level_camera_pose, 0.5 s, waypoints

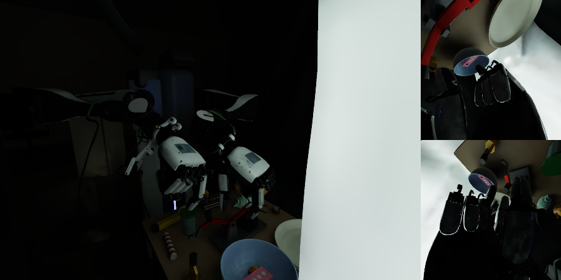R -62 252 411, 42 84 33, -63 0 78, 37, tips 49 101 62, 50 40 68, 27 74 -2, 39 71 -18, 48 69 -36. L 73 283 413, -23 84 -50, 90 -1 -43, 44, tips 32 -114 65, 36 -37 73, 25 -74 9, 40 -72 -4, 57 -69 -15. Camera 411, 0 25 97, 100 0 0
R485563353542584533437500578037t500500500i500500500m500500500r500500500l500500500 L518571353477584450590499457044t500500500i500500500m500500500r500500500l500500500

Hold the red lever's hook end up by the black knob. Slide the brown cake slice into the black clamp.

R499566354546582535440500580041t500499500 L514571379469587461577499436051
